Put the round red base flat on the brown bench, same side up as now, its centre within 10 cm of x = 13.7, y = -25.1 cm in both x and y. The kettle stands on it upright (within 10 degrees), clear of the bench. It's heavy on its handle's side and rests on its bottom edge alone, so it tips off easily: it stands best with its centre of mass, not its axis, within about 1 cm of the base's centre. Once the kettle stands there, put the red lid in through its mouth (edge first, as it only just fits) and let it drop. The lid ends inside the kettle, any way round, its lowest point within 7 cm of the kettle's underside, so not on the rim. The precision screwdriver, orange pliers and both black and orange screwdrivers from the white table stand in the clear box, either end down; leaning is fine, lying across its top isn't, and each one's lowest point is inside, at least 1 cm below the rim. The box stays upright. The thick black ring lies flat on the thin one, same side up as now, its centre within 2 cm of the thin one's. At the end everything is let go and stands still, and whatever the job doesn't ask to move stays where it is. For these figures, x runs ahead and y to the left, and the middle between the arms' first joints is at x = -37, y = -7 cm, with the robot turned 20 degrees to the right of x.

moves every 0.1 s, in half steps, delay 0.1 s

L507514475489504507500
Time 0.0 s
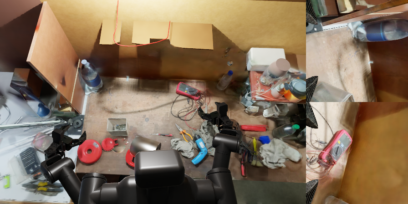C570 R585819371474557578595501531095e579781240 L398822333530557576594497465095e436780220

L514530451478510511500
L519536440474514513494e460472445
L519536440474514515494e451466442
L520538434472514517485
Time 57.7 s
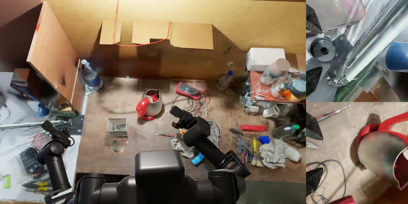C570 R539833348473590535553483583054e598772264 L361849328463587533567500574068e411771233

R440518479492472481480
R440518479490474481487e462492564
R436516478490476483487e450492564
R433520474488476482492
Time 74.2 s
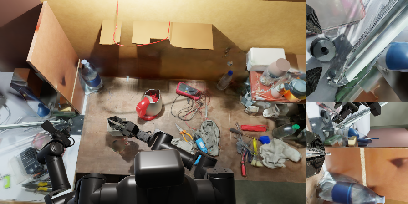C570 R440817342413517546546497589007e567778269 L361849328463587533567500574068e411771233

R498506500
hold
hold
hold
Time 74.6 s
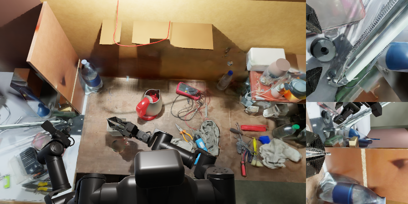C570 R439818342413518546546496589007e567778271 L361849328463587533567500574068e411771233

R500498500500498500516
R500498500500498500516
R502500500500500500513
R500500500500500500506
R511490493e525494513
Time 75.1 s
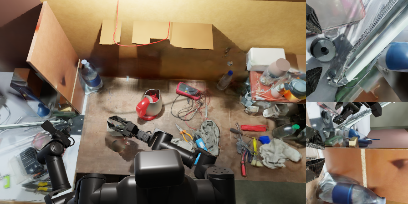C570 R439817342413518545545496589020e568777272 L361849328463587533567500574068e411771233

R522478489e543492511
R539464481
R552452474
R537470480
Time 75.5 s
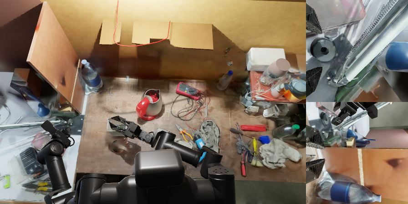C570 R444811339413517545545496589022e575776273 L361849328463587533567500574068e411771233

R515494494
R502504500
hold
hold
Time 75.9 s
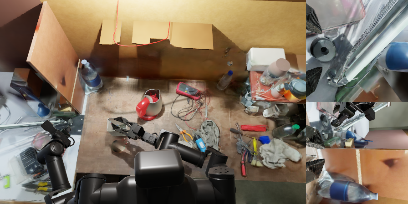C570 R448809338412517545545496589022e581775272 L361849328463587533567500574068e411771233

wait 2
R527494507491502495500
R554490517481502492500
R571480527483504490500
R573482527483504490500
R570482523483504490500
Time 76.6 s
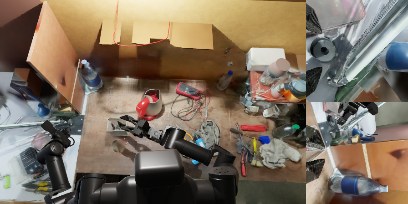C570 R458808340415529543547506588022e589773273 L361849328463587533567500574068e411771233

R572486525483504488500
R572492521484504484500
R574498521484504480500e531480508
R573504515485504478500e525482507
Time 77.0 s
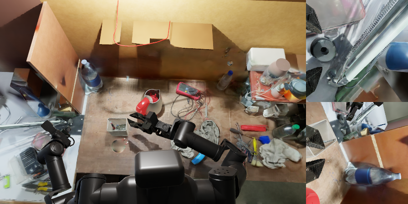C570 R472808343420544540550513586022e598767276 L361849328463587533567500574068e411771233

R571508511485504478500
R569516508485504476500
R569516512487504474500
R566518508487502474506
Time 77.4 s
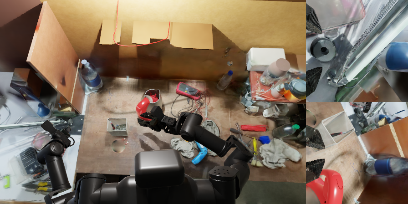C570 R487812344430563535555515582022e602764279 L361849328463587533567500574068e411771233

R564520506489502472506
R566526506489504471506
R562526504487504472500
R558526505485504474500
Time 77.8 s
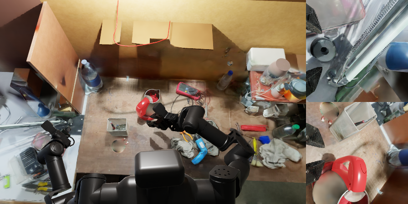C570 R501819343446579529559512580028e601761284 L361849328463587533567500574068e411771233

R558528505485504474500
R558528505487504474500
R556530505485506474500
R556530505483508474500
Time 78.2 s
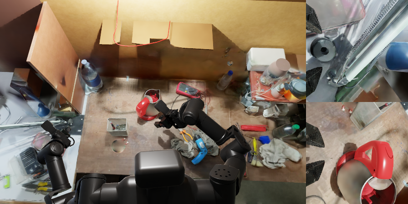C570 R514826342464591520564508577029e597759289 L361849328463587533567500574068e411771233

R554530505483508476500e483474538
R554532505483508478500e491466541
R569536510485508472500
R564536506483510474500
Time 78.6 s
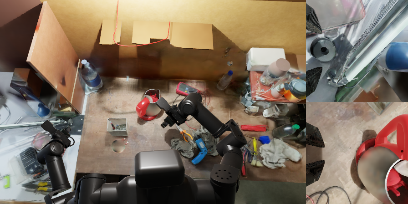C570 R526833342483598509569506572029e592756296 L361849328463587533567500574068e411771233

R552538500481510477500
R558540505481510475500
R558540507483510476500
R534520506492506485500
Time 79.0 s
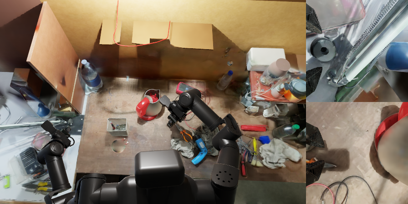C570 R538842342500600495575503566029e586751303 L361849328463587533567500574068e411771233

R526520505493504489500
R526530501489504489500e473472527
R528530503492504487500e470470529
R523512511497502492500
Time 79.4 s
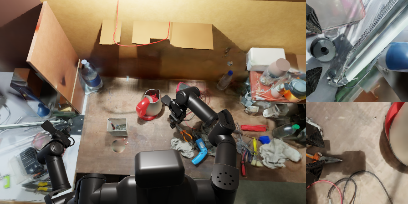C570 R544848341508599487578502562029e580748307 L361849328463587533567500574068e411771233

R511514507
R505520505
R502520500
R502516500500500498500e491484511
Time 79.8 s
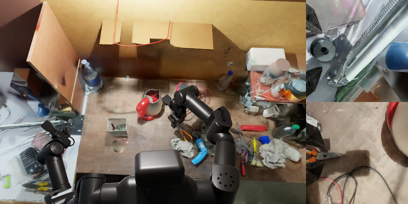C570 R546852342509599486579501561029e578746309 L361849328463587533567500574068e411771233

R502516500e490482513
R513512508503498494500
R507512505
R502514502
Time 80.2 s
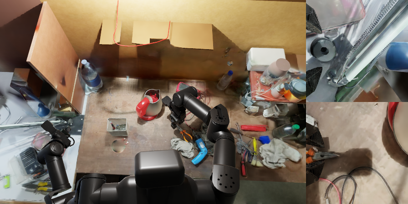C570 R546855342510599487579500561029e576744310 L361849328463587533567500574068e411771233

R502508500
Re493492505
Re495492505
R507498505
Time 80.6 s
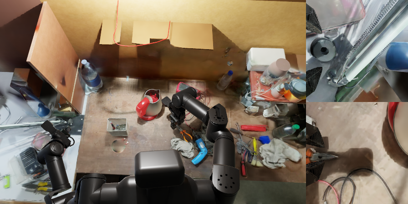C570 R546856342510599486579500561029e575744310 L361849328463587533567500574068e411771233

R502498504
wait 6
R502506500498500500506
R504512500498502500506
R504512502500502500506
